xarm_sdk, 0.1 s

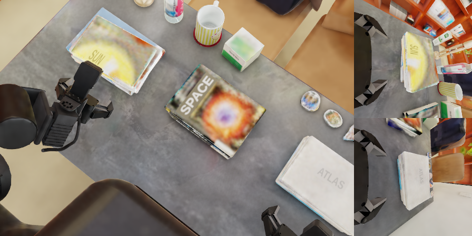R 302 -236 77, 68 -10 -73, -12 -99 3, 107. L 248 379 84, 54 31 -78, 17 -95 -26, 107. Camera 161 18 907, 20 16 -97, 62 -79 0
right.set_servo_cartesian([302.5, -236.2, 76.7, 177.8, -43.2, -5.2])
right.set_gripper_position(850)
left.set_servo_cartesian([248.4, 379.0, 83.6, -161.8, -34.3, -0.2])
left.set_gripper_position(850)

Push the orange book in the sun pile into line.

right.set_servo_cartesian([302.6, -236.1, 76.8, 177.8, -43.1, -5.3])
left.set_servo_cartesian([273.1, 348.8, 91.4, -154.4, -30.5, -1.1])
